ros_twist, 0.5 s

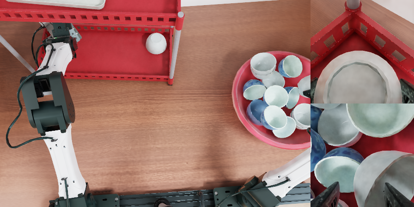R 326 -514 94, 39 47 -79, 53 -82 -23, 45. L 612 363 49, 59 40 -70, 59 -80 4, 78. Camera 33 38 899, 33 -2 -95, -6 -100 0

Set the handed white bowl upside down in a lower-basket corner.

right_twist: {linear: {x: 0.001, y: 0.001, z: 0.000}, angular: {x: -0.01, y: 0.00, z: 0.01}}
right_gripper: {position: 0.046}
left_twist: {linear: {x: -0.001, y: 0.000, z: -0.001}, angular: {x: 0.00, y: 0.00, z: 0.00}}
left_gripper: {position: 0.037}
